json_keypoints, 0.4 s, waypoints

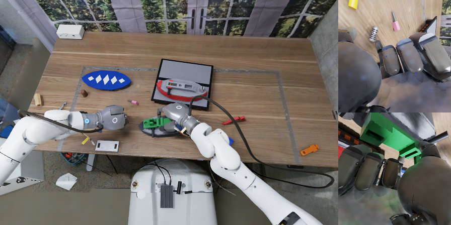R 438 37 77, -1 36 -93, -100 -5 -1, 34, tips -68 -143 227, -68 -188 228, -31 -144 132, -12 -150 119, 3 -158 114. L 464 234 57, 58 23 -78, 38 -93 0, 40, tips -71 140 222, -69 190 223, -29 146 128, -12 151 120, 5 160 111. Camera 121 -9 855, 42 1 -91, 0 -100 -2
{"right": {"points": [439.5, -6.9, 188.4, 465.0, 38.2, 76.9, 411.5, 35.4, 76.5], "thumb": [-68.0, -142.6, 227.2], "index": [-67.9, -188.4, 228.4], "middle": [-31.1, -144.4, 131.7], "ring": [-12.2, -150.1, 119.5], "little": [2.7, -158.0, 114.4]}, "left": {"points": [394.6, 206.2, 150.4, 475.2, 206.4, 56.6, 452.8, 261.6, 56.4], "thumb": [-70.6, 139.8, 222.5], "index": [-69.1, 190.1, 223.0], "middle": [-29.2, 145.9, 128.5], "ring": [-11.6, 151.3, 120.4], "little": [4.6, 160.3, 111.3]}}

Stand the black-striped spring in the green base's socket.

{"right": {"points": [438.8, -7.1, 188.3, 472.4, 38.4, 76.8, 402.5, 34.9, 76.3], "thumb": [-71.9, -135.4, 228.4], "index": [-70.9, -194.8, 229.2], "ring": [-12.2, -150.1, 119.6]}, "left": {"points": [394.7, 206.3, 150.5, 475.6, 205.3, 56.7, 452.3, 262.7, 56.4], "thumb": [-70.6, 139.9, 222.5], "index": [-68.9, 189.7, 223.0], "ring": [-11.5, 151.3, 120.5]}}
